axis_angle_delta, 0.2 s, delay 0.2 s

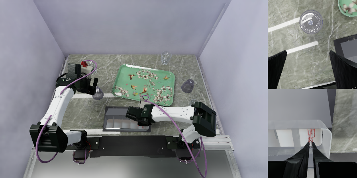R 115 -65 52, 39 -2 -92, -3 -100 1, 6. L 290 276 168, 54 -16 -83, -29 -96 -1, 86. Camera -178 6 948, 52 -1 -86, -1 -100 1

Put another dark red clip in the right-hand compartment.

right position: 0.1 0.1 -0.1; rotation: 0.37 -0.93 0.08 0.7; gripper: 0.1
left position: 0.0 0.0 0.0; rotation: -0.72 0.23 -0.66 0.1
